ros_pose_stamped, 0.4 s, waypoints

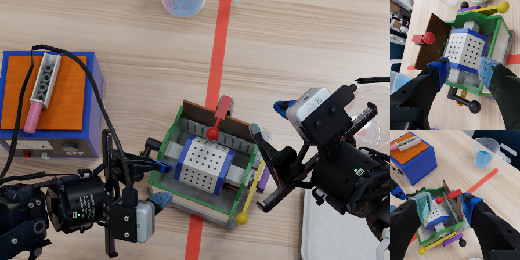R 308 -69 255, 59 68 -44, 76 -65 1, 32. L 251 41 132, 43 -77 -46, -80 -9 -60, 33. Camera 57 -20 913, 33 4 -94, 13 -99 0
right_pose: {position: {x: 0.3081, y: -0.0687, z: 0.2548}, orientation: {x: -0.771, y: -0.354, z: -0.482, w: 0.218}}
right_gripper: {position: 0.0318}
left_pose: {position: {x: 0.2509, y: 0.0411, z: 0.1322}, orientation: {x: 0.530, y: -0.671, z: 0.512, w: 0.083}}
left_gripper: {position: 0.0331}

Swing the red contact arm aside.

right_pose: {position: {x: 0.3081, y: -0.0342, z: 0.1876}, orientation: {x: -0.872, y: -0.204, z: -0.427, w: 0.126}}
right_gripper: {position: 0.0315}
left_pose: {position: {x: 0.2495, y: 0.0971, z: 0.0857}, orientation: {x: 0.448, y: -0.729, z: 0.505, w: -0.111}}
left_gripper: {position: 0.0319}
